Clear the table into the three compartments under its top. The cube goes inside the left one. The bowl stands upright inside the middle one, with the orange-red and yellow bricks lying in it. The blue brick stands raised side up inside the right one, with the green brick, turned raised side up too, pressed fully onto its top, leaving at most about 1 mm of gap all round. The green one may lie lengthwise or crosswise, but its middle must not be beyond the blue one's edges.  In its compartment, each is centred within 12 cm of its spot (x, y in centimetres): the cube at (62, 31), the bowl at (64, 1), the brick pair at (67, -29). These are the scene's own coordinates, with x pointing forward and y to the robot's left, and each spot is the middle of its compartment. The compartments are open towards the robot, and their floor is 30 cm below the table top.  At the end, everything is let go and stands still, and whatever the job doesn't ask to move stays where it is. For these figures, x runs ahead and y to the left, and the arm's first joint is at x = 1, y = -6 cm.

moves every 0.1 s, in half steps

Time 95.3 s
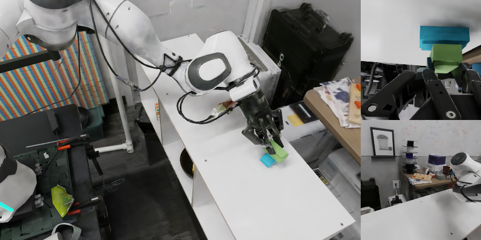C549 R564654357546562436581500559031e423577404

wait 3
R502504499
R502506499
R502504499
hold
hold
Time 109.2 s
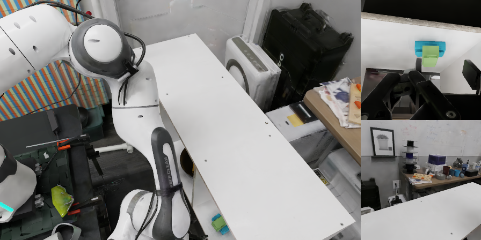C549 R515722326561569538447501585060e451585377

R499484507
R500492504
hold
R503500497
R505502496
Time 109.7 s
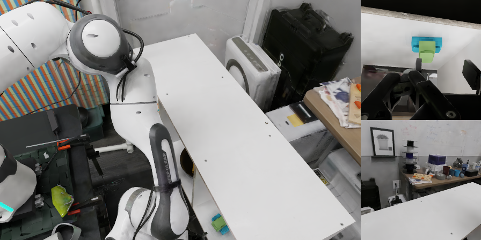C549 R514720328561569539446501584060e450585379

R505502496
R505502496
R503502497
R501504497
R501504497
R501504497
R501504497
R501504497
R502504499
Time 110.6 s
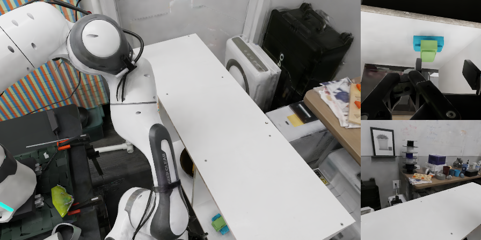C549 R515720327562569538446502584060e450585378

R500504500
R501504502
R501504502
R501504502
R501504502
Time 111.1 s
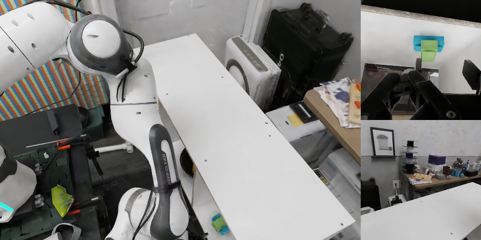C549 R515720327562569538446502584060e451585378

hold
hold
hold
hold
hold
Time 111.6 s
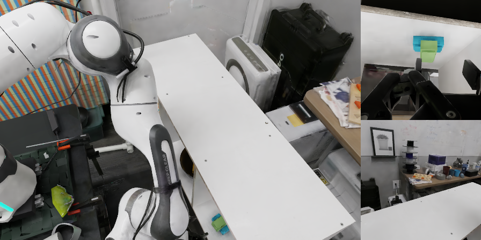C549 R515720327562568539446501584060e451585378

done
